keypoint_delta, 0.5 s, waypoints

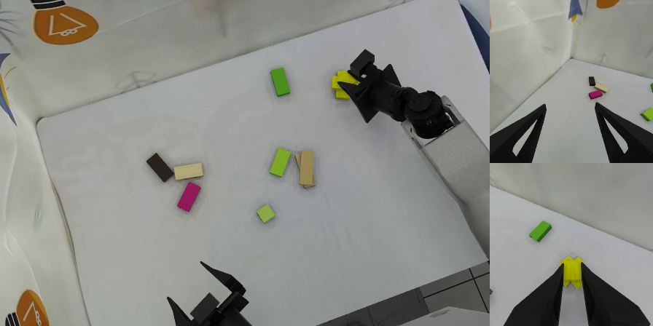R 205 1196 384, -56 64 53, 68 -1 73, 27. L -100 1079 -21, -67 37 65, 70 0 72, 80. Camera 1251, 0 98 18, 100 0 0

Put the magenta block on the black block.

R500503500483501482520501520 L496501498504501502497500496
